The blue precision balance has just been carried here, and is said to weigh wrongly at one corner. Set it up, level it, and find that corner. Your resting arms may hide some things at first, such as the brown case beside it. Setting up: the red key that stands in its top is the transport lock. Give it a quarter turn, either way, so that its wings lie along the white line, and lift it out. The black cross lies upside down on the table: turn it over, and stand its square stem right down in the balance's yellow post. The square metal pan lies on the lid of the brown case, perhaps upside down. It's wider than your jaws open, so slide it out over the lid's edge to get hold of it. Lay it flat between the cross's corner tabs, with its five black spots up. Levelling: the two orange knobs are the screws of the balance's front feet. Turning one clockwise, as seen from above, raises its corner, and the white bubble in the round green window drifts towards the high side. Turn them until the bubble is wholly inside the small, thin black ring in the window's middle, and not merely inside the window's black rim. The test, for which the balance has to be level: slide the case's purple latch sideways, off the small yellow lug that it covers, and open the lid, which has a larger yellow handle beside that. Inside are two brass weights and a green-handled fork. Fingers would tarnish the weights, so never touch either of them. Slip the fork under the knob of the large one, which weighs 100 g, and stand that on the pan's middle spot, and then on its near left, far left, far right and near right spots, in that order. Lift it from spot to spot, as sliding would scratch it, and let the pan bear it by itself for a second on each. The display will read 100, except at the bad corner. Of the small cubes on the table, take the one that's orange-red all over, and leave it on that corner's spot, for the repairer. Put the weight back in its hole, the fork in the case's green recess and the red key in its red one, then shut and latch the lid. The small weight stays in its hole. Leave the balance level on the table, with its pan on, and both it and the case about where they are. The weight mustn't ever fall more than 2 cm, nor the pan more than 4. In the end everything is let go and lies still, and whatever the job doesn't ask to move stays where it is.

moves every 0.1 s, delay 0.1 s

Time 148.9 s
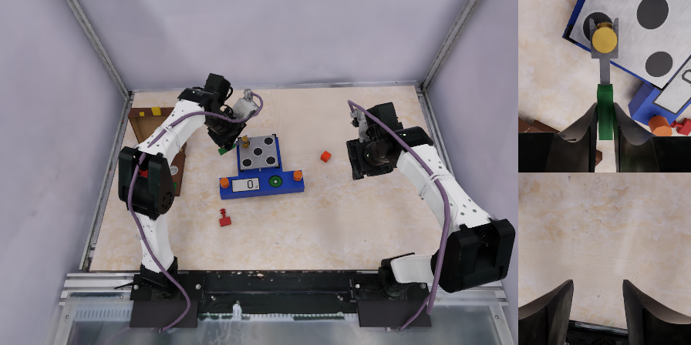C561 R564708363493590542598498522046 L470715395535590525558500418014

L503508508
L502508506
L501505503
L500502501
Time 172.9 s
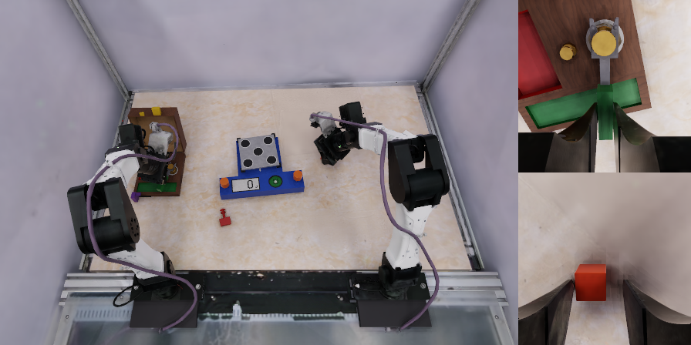C561 R548745400458582540568499574046 L415734377513589544596499473014

R497502500 L500505499
R497502500 L500504498
R497502499 L500503498
R497502499 L500502498
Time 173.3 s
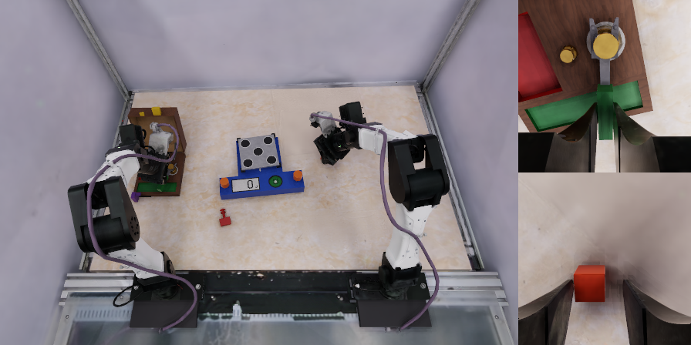C561 R548745401458581540568498574046 L414735377513589544596499473014

R497501499 L500501498
hold
hold
hold
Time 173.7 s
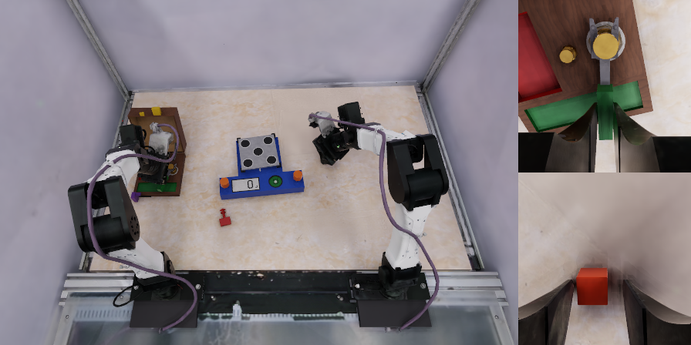C561 R547745401458581540568498574046 L415735377513589544596499473014

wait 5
R500501499499500500460 L499500496
R500501499499500500460 L499500493
R500501499499500500466 L498500489
R500501499499500500477 L497498488
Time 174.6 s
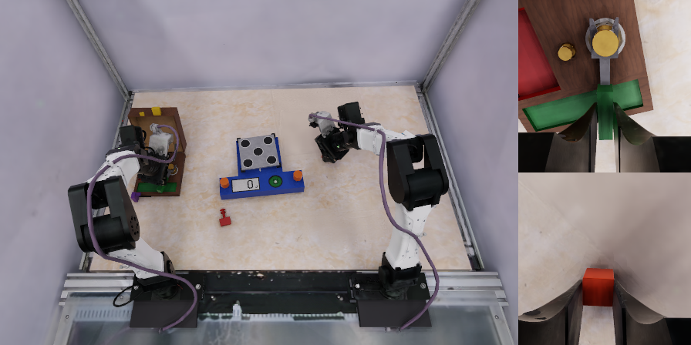C561 R547745401458581541568498574025 L414736376513589543596499473014

R500495499499500500477 L496497485
R500489499499500500477 L495496481
R497478498 L495496478
R495467498 L494496477
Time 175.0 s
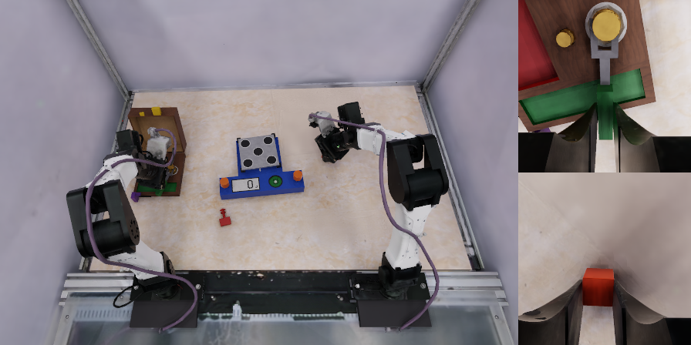C561 R547745401458582540568498574025 L413736373514589544596498473014

R484458496500499500490 L495488478499508501490
R474448498503498501490 L495480480499515501490
R467442500505498501490 L496476487498522501490
R464438500506498502490 L497473494500527500490
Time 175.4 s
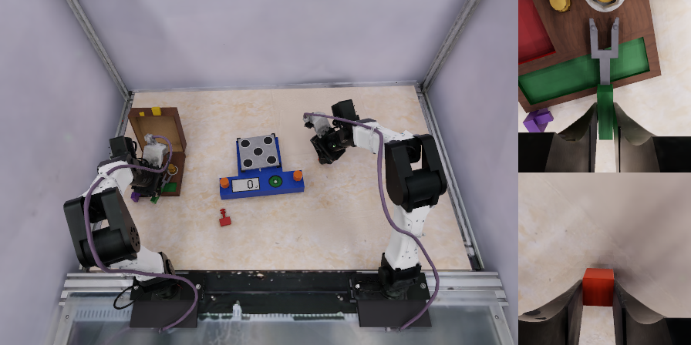C561 R542742397459584534566502575025 L410736366515590540595498468014

R476448504506499502490 L499475502502522500490
R478451502505500502490 L500480502501523499490
R477453500505500501490 L501485499499524499490
R482457501505501501490 L501487500499520498490
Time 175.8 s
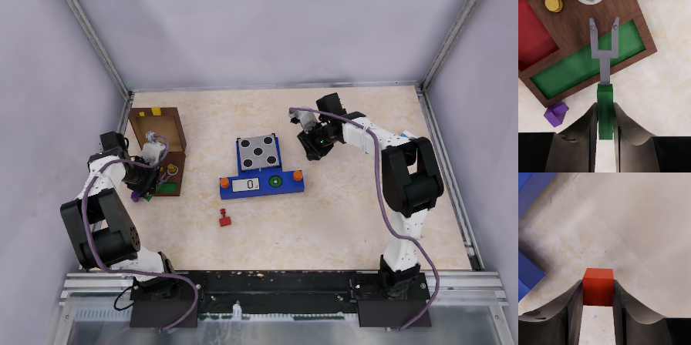C561 R532733396457584533563502578025 L409731366522590537586499450014

R475454501506500501490 L500486502500521498490
R470453498506499502490 L500486502500524498490
R479456501506500502490 L501488502500519498490
R473457500506500502490 L501488504500521498490
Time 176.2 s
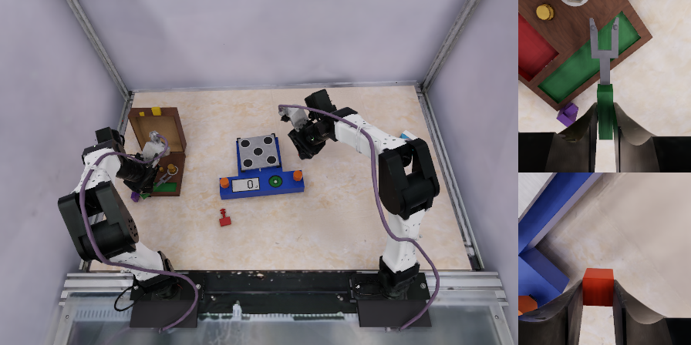C561 R524728394457584532562501579025 L407729367529591531575498434014

R472459498505500502490 L501489503500523497490
R478462501505501502490 L502489503500519497490
R472464500505500502490 L500491504501521497490
R469471497504500501490 L501492502501523497490
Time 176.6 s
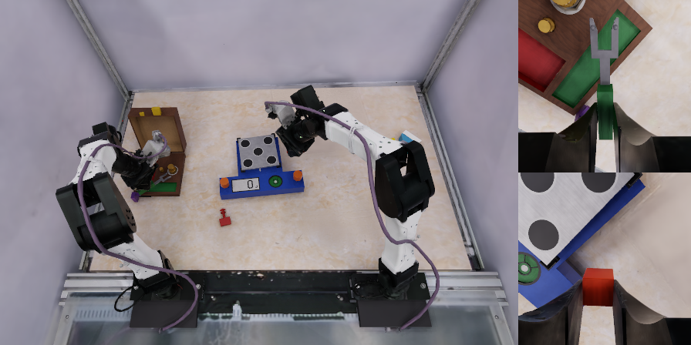C561 R515721392455583533560500580025 L406728369534591525562498422014

R477476499503501501490 L502491503501519497490
R471480498503500501490 L501493505501521497490
R469484497 L501494505501523497490
R476485500 L502494503500519497490
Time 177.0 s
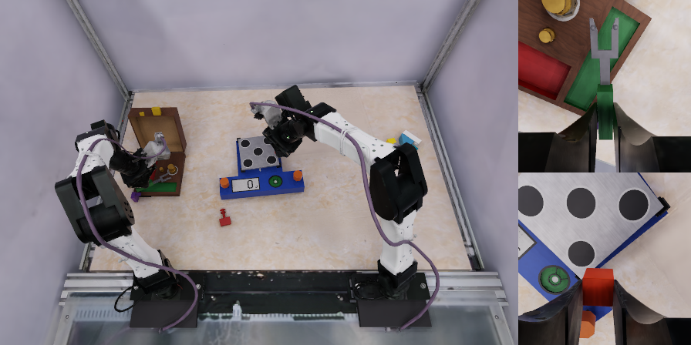C561 R505717390454583533558500582025 L404728371538590519546499411014

R471486500503501501490 L501497503500521497490
R467488497503500501490 L501499502500523496490
R474487502503500501490 L501498502500518496490
R472490501503500501490 L500502502500519497490
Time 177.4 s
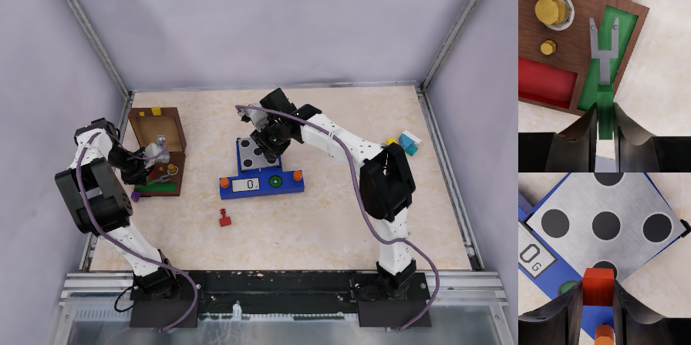C561 R496718388455583532557499582025 L403729374542590512528499404014

R476492501503501501490 L502503500500518497490
R475491502504501502490 L501502500500518497490
R482490504504502502490 L501500500500514498490
R482489504504501502490 L501500498499511498490
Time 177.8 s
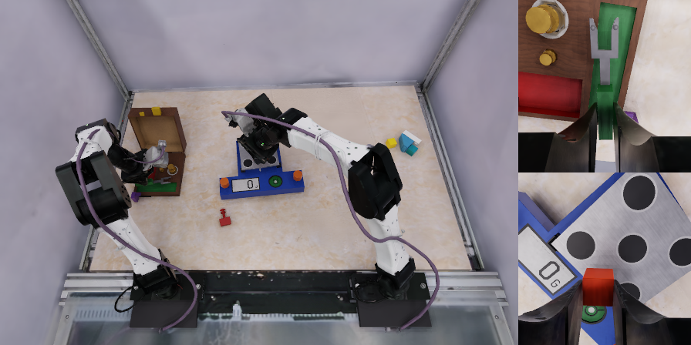C561 R488720385455584530555500583025 L402732375544589506513500401014

R484487507505501503490 L501500497499508499490
R484486509505501503490 L501501497499507499490
R486487508504501503490 L500501496498505499490
R486487508505501503490 L500502496498505499490
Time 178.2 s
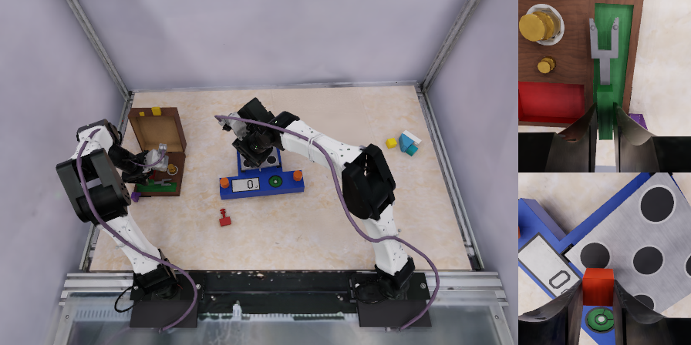C561 R484722384455584530555499584025 L402734376546589503505501400014

R487487507504501503490 L500502496498504499490
R488487507505501503490 L500502496498504500490
R487486508505501503490 L499502496498504500490
R489485509505501503490 L499502497498503500490
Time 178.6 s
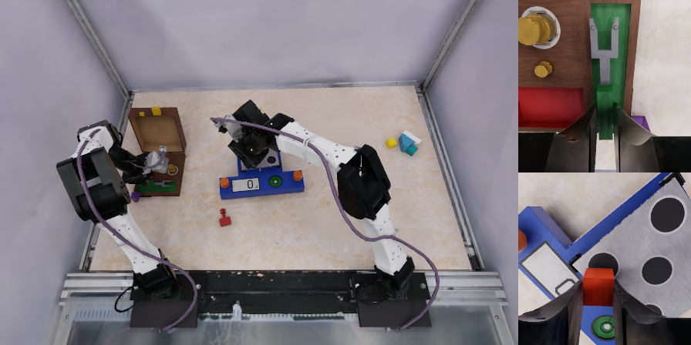C561 R482723383455584530555499584025 L402735376546589502501501400014

R491484510505501504490 L500501496498503500490
R494483510505501504490 L499500496
R495483510505501504490 L499498496
R495482511505501504490 L499498496
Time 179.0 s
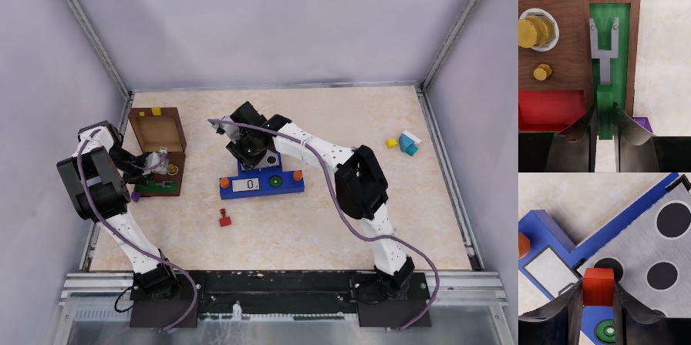C561 R480724383455584530555499584025 L402736376546589501499502400014

R495483510505501504490 L500498496
R495483510505501504490 L500498496
R496485509504501503490 L500498496
R498488506503501502490 L500498496
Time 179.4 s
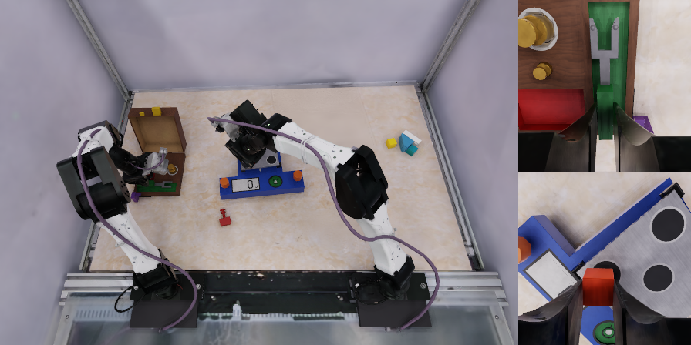C561 R479722384454583532555498584025 L402736376546589501499502400014

R499492503 L500498497
R501497500 L500498499
R502499499
R502499499
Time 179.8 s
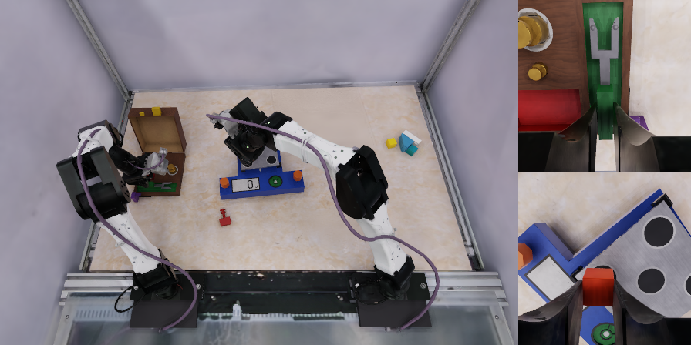C561 R479720386453582534555497583025 L402736375546589499498500400014

R501499499
R501499498
R501499498
R501499499
R502499499
R502499499
R501499499
R501499498
R501499498
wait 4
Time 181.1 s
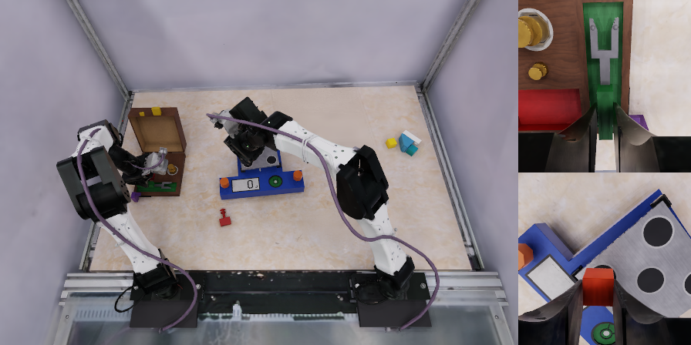C561 R479719386453581534555497583025 L402736375546589499498500400014

R501503499
R501503499
R501503499
R501503499
R503504500497499499490 L501502500
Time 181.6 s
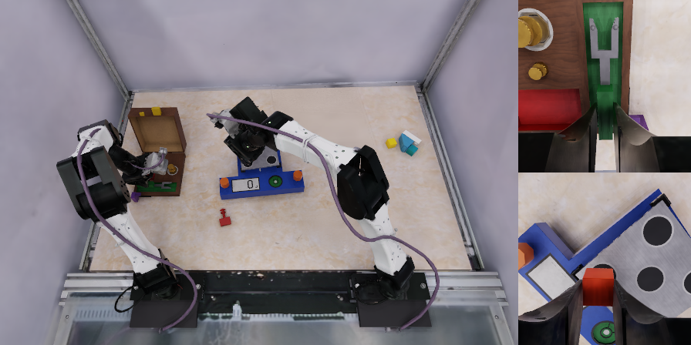C561 R479719386453581534555497583025 L402736375546589499498500400014

R504504502496498499490 L502503501500499501490
R503507502496498500490 L502505501
R500509503 L502507501
R498509505 L502508500
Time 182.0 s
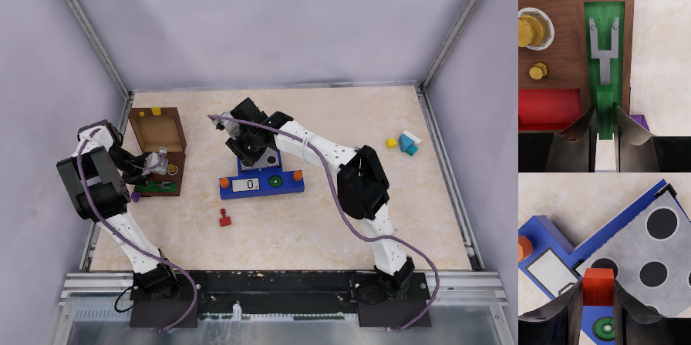C561 R480720385454583532555498583025 L402736375546589500499500400014

R497512504 L503509499
R497515503 L504510497
R497516504 L504510496
R497515504 L504511497
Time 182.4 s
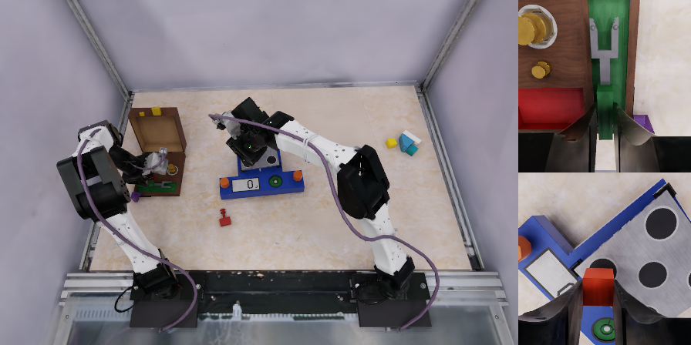C561 R480721385454583531555499583025 L402737376545589500499501400014

R496511505 L504511497
R496510505 L504510497
R497510504 L504508497
R498510504 L504506497
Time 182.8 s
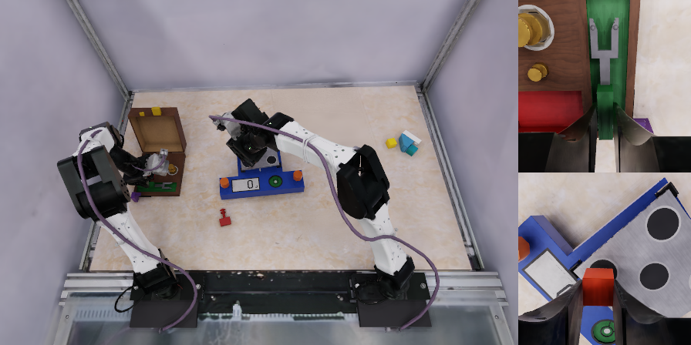C561 R480721385454583532555499583025 L402738376546589500499501400014

R498511504 L504506497
R498510503 L503505497
R499511502 L502503498
R499511501
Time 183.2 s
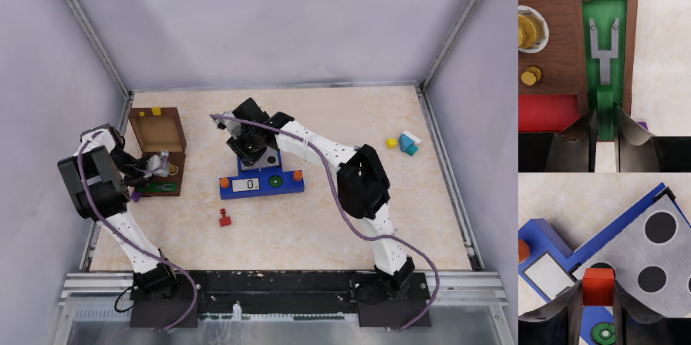C561 R480721386452582532555500584025 L402739375546589500500500400014

R499510499
R500506499
hold
R500497500
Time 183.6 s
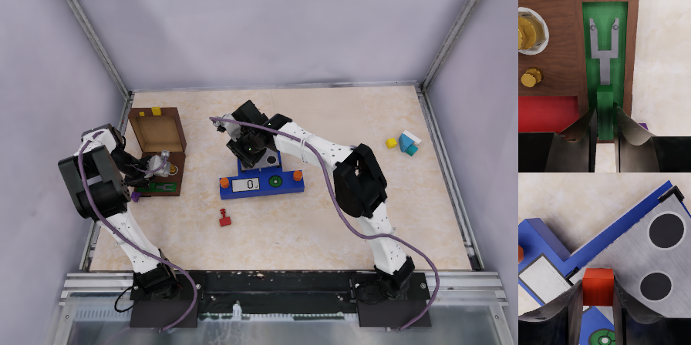C561 R480725386453583530554500584025 L402740375545589500500500400014

R500497500
R500497500
R500497500
R500497500
R500497500
R500497500
R500497500
R500497500
R500497500
R500497500
R500498500
R500498500
R500497500
R500497500
R500498500501500500521 L500500500500500500526
R500498500501500500521 L500500500500500500526
R500498500501500500520 L500500500500500500524
R500498500
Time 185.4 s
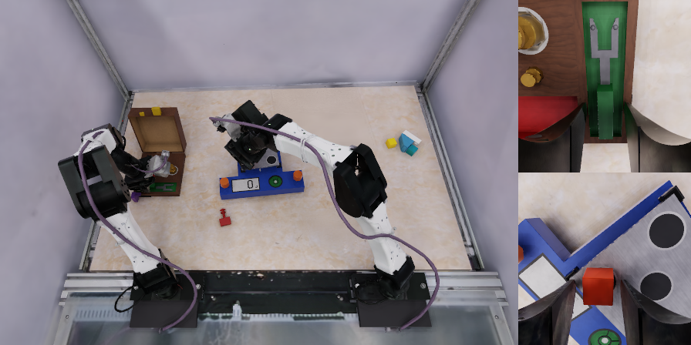C561 R480725386453583530554500584043 L402740375545589500500500400037

R500498500
R500498500
R500498500
R500494500 L500497500
R500490500 L500494500
R502481500 L501478499
R503472499 L502462499500499501500
R505463499501501501500 L513451496501492503500
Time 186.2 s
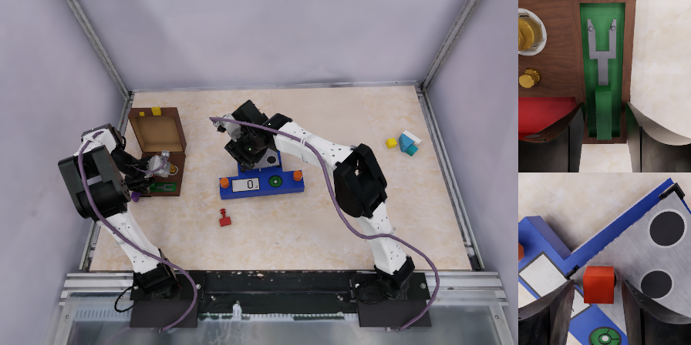C561 R480724385453584529554501584044 L403739374546589498500498400039

R508458498501502501500 L523445494503484505500
R520460494499506499500 L533450488504478506500
R530463490497510499500 L537461482503473505500
R540470488496513498500 L534477482502469503500
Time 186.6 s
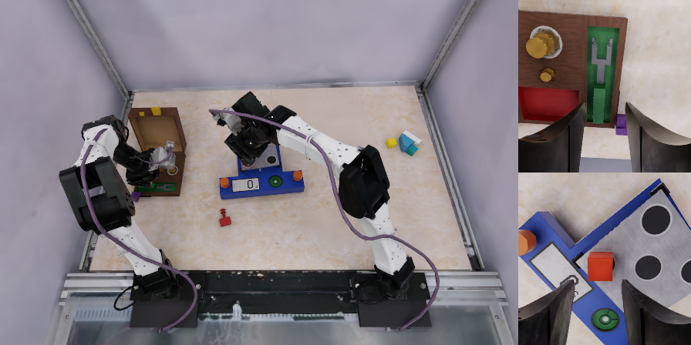C561 R482715384454584530555500584044 L410726372542591505510501400039

R547478488496515498500 L529487488503467503500
R552490487495516496500 L526492492504466503500
R551499486494516495500 L524493496506466503500
R549504486494515496500 L524494498508466502500
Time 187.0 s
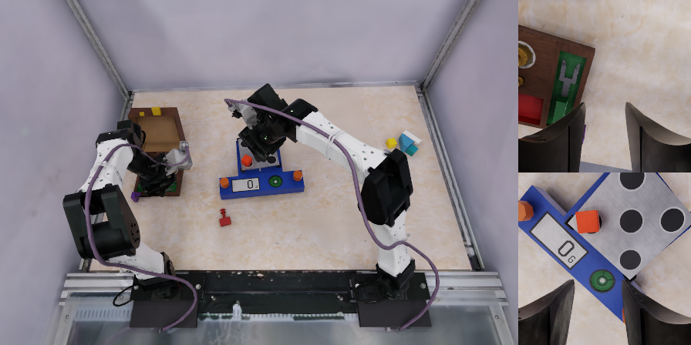C561 R494706381458584534564501577044 L421723362537592512534499406039

R548505486495515496500 L523495499509466502500
R549505487495515497500 L522497501509466501500
R548502489497515498500 L522498502509466501500
R548503489497515498500 L522499504510466500500
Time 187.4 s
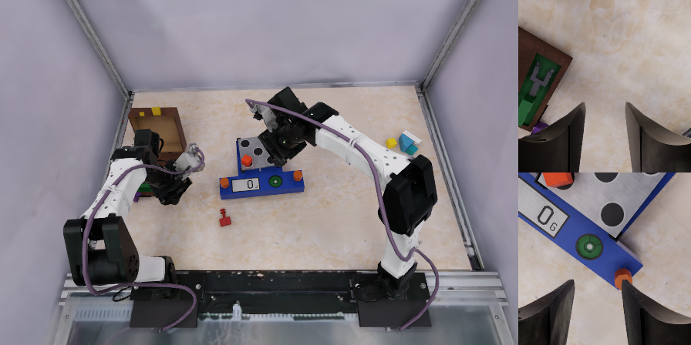C561 R508706376465587535573501569044 L430724356530593522557501418039

R547505489497514498500 L522499504510465499500
R546505490497514498500 L522499505511465499500
R546507490497514497500 L522498506511465498500
R546508489497514497500 L523499507511465498500
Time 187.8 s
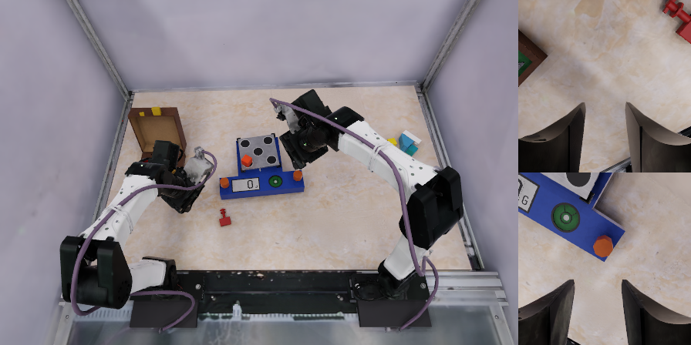C561 R522705373471588538581501559044 L438726350521593530576504436039

R547509488497514497500 L523499507511465497500
R548509487497515497500 L524499508512465497500
R548509488497515497500 L524498508512465496500
R548509488496515497500 L524498508512465496500
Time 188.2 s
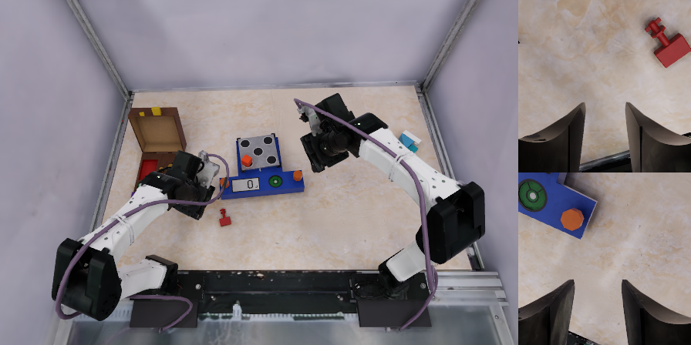C561 R536705370477588541587500549044 L445729346511593535590506456039

R547509488496515497500 L524498509512465495500
R548510487495515497500 L525499508512465495500
R545511486495514497500 L524500508511466495500
R533511488495511497500 L518500510510472496500
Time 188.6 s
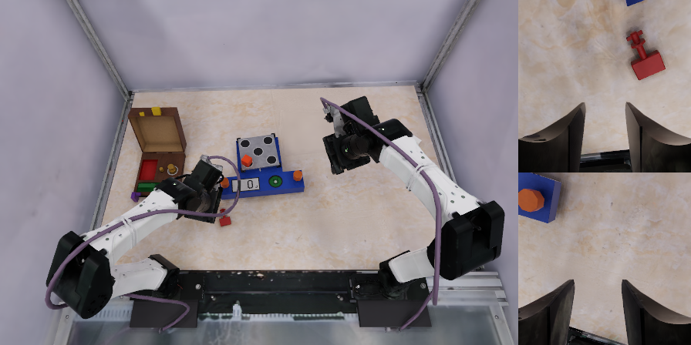C561 R550705367483588544593500536044 L453730342502591541598506480039

R529511489495509497500 L515499511510474496500
R525511490495508498500 L513497512510477496500
R526511490495508498500 L514496512509480496500
R524510490495507498500 L514495511508483497500
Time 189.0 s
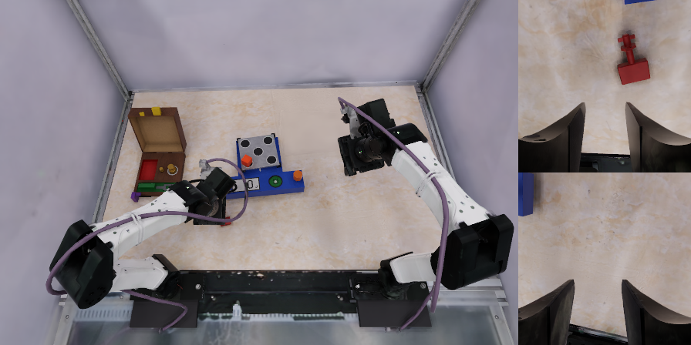C561 R558705365488589545596499527044 L457732340495590542600506500039

R516509492496504498500 L511494513508486497500
R509510493496502498500 L511492513508487497500
R505511494495501498500 L512490513509487497500
R504511495495501498500 L514490513509487497500
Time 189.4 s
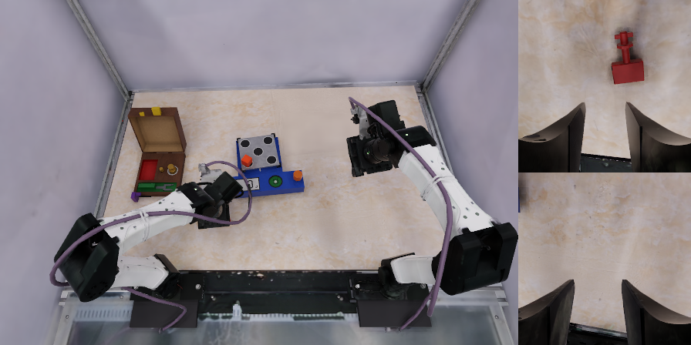C561 R563705364491589546597499523044 L459734339490590542599505511039

R504510495495501498500 L514491512508488497500
R504510496496501498500 L514492512508487497500
R503510496496501499500 L512491512508488498500
R503509497497501499500 L510490513508491498500
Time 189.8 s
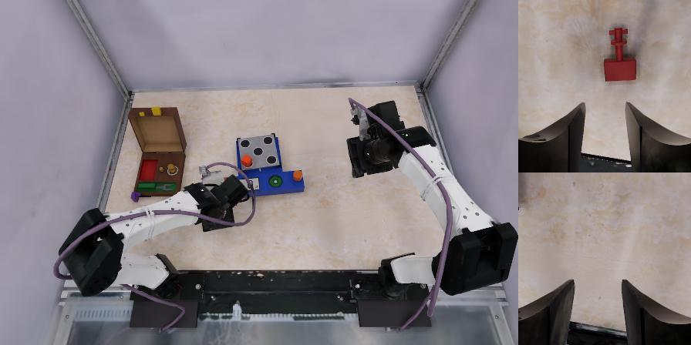C561 R563705364491589544597498523044 L462735338487590542598505520039

R502506499 L508490515508493498500
R501504500 L506489515508495498500
R500502501 L506489515507496498500
L506490515507497499500
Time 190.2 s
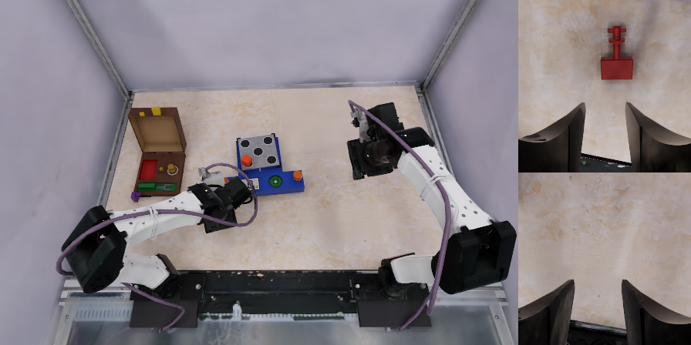C561 R564707363492590543598498522044 L463735338486590542597504524039

L506490515507497499500
L505491513506498499500
L503494509504499499500
L502497505
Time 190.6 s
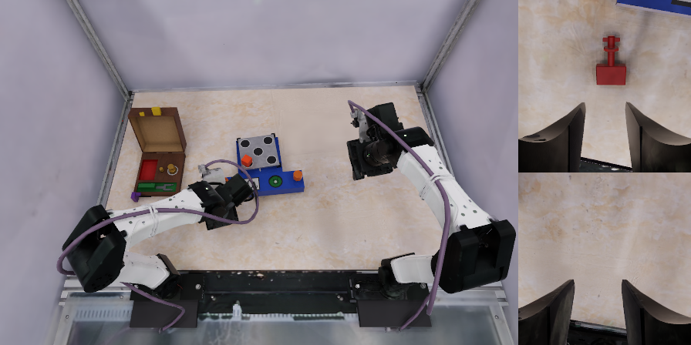C561 R564707363492590542598498522044 L464733340485588545596503526039

L502499503
L502499502
L502499502
L502499502
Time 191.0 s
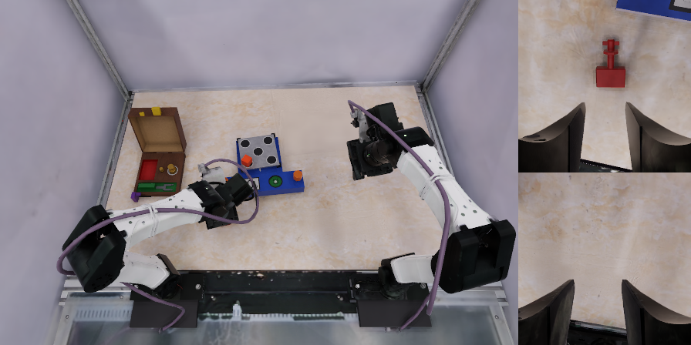C561 R564707363492590542598498522044 L464732341485587546596503527039

L502500501
hold
hold
hold
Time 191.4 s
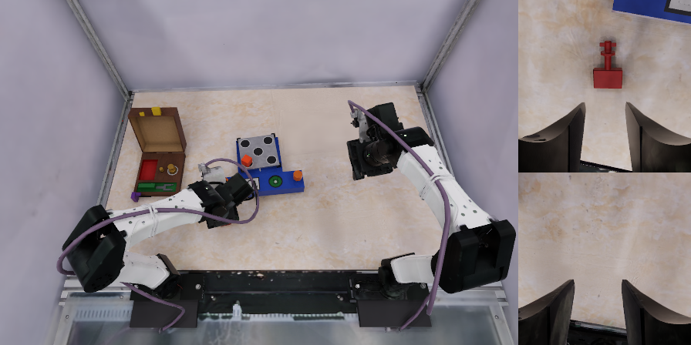C561 R564707363492590542598498522044 L465732341486587547596502527039

hold
hold
L500503501500500500514
L500507503500501500514
L500510504500501500510
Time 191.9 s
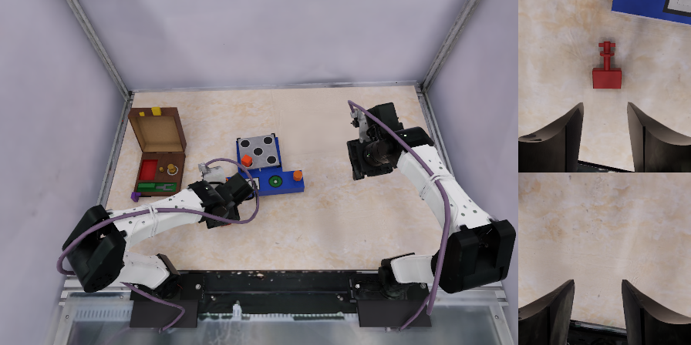C561 R564707363492590542598498522044 L465732342486587547596501527047

L499513504
L497520502
L494524500498501502500
L493523497497501502500
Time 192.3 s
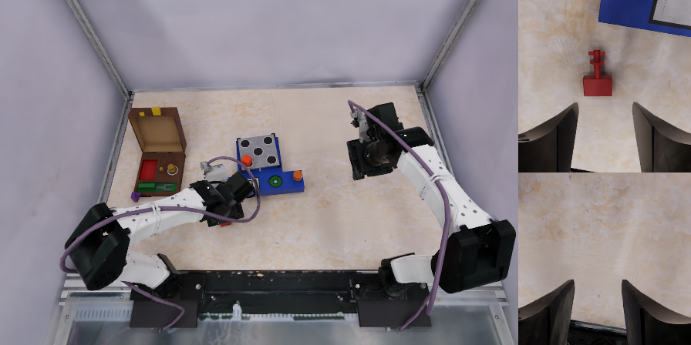C561 R564707363492590542598498522044 L467734344488586549597499526052

L493521497497501502500
L496518498
L496519497
L494518495497500502500
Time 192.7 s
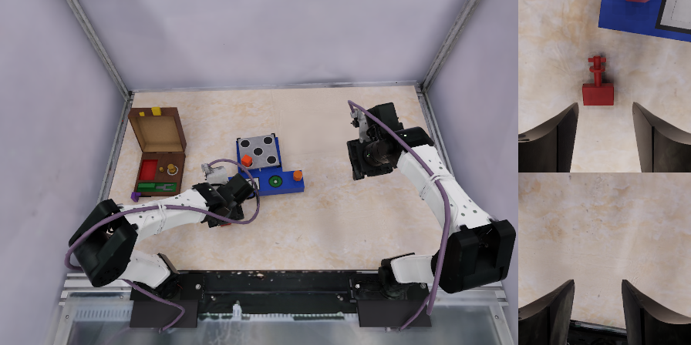C561 R564707363492590542598498522044 L466738345488586549597499526052

L494517495497500501500
L494517495
L493518495
L493518494497501502500
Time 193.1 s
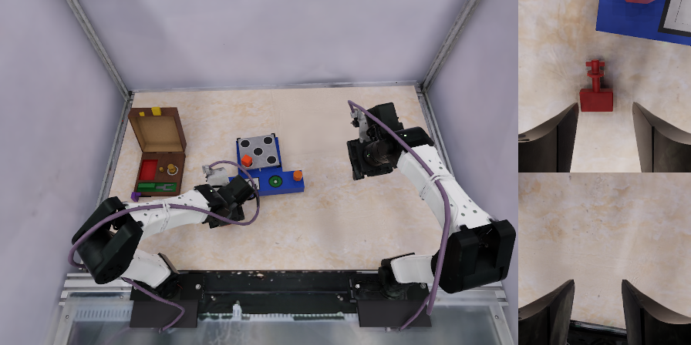C561 R564707363492590542598498522044 L466740345488586549597499526052

L494515494497501502500
L494511494497501502500
L494509494497501501500
L494509493497500502500
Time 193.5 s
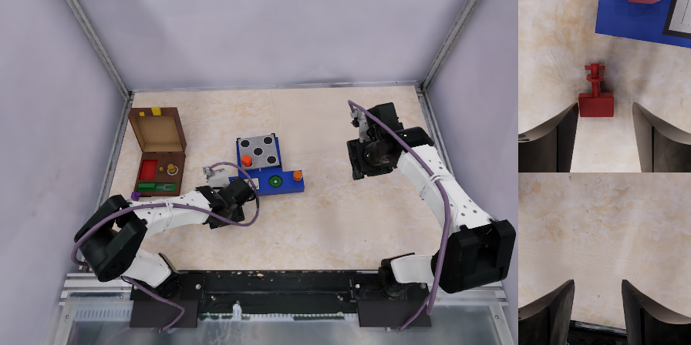C561 R564707363492590542598498522044 L466742346488586549597499526052

L493509493497500502500
L494508493497500502500
L496506495
L498503497
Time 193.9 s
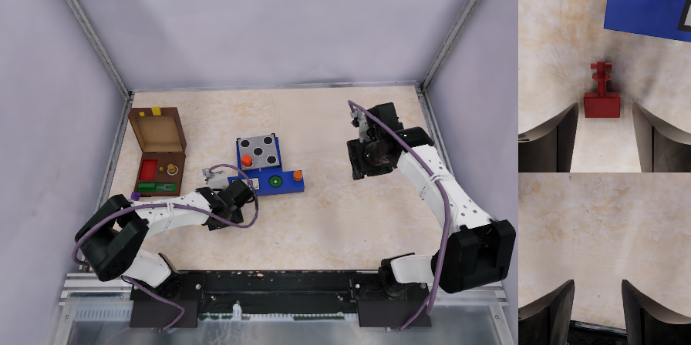C561 R564707363492590542598498522044 L465744344486587548597501525052

hold
hold
hold
hold
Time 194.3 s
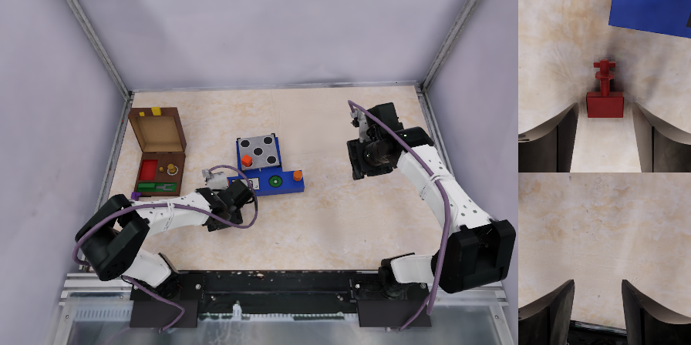C561 R564707363492590542598498522044 L464744344486587547597502526052

L501500500500500500460
L500500500500500500460
L500500500500500500460
L500500500500500500468
